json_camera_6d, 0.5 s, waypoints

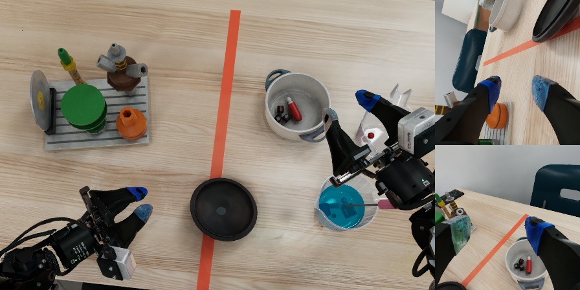R 166 -54 695, -54 -78 31, 83 -43 35, 51. L -112 86 835, 79 -47 39, 13 75 65, 31. Camera 897, 0 -31 -95
{"right": {"position": [0.166, -0.054, 0.695], "rotation": [0.142, -0.445, -0.884, 0.831, -0.432, 0.351], "gripper": 0.051}, "left": {"position": [-0.112, 0.086, 0.835], "rotation": [0.604, 0.460, -0.651, 0.128, 0.750, 0.648], "gripper": 0.031}}

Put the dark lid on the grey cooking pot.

{"right": {"position": [0.164, -0.053, 0.696], "rotation": [0.151, -0.448, -0.881, 0.829, -0.428, 0.360], "gripper": 0.051}, "left": {"position": [-0.059, 0.126, 0.839], "rotation": [0.443, 0.808, -0.387, -0.403, 0.566, 0.719], "gripper": 0.030}}
